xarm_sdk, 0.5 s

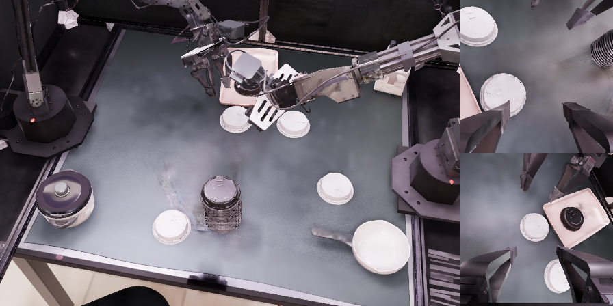R 54 -40 142, 45 46 -76, 88 -38 29, 54. L 113 57 119, -47 -44 -77, -88 35 33, 54. Camera -718 -121 982, 59 11 -80, 18 -98 0
right.set_servo_cartesian([54.2, -39.7, 142.1, 159.0, -35.3, 79.2])
right.set_gripper_position(850)
left.set_servo_cartesian([113.2, 56.9, 118.7, 156.8, -33.1, -98.9])
left.set_gripper_position(850)

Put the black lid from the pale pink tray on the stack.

right.set_servo_cartesian([194.0, -53.8, 82.1, 158.4, -34.6, 75.8])
left.set_servo_cartesian([255.3, 69.0, 81.3, 156.7, -33.6, -103.0])
left.set_gripper_position(843)
